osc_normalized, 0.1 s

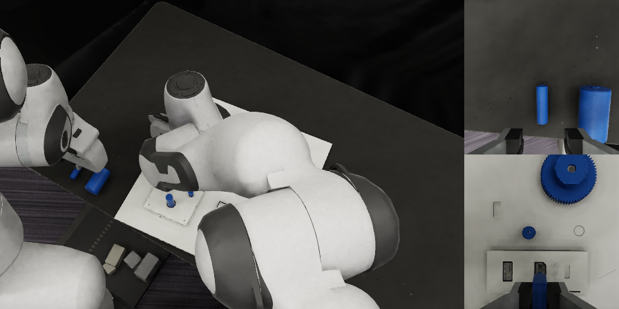R 411 234 55, 0 0 -100, 12 -99 0, 10. L 250 468 68, -12 -1 -99, 12 -99 0, 32. Camera 37 -89 1035, 38 23 -89, 52 -86 0

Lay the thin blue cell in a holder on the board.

[0.001, -0.002, -0.009, 0.000, 0.000, 0.000, 1.00, -0.002, 0.002, -0.017, 0.000, 0.004, -0.002, 0.14]
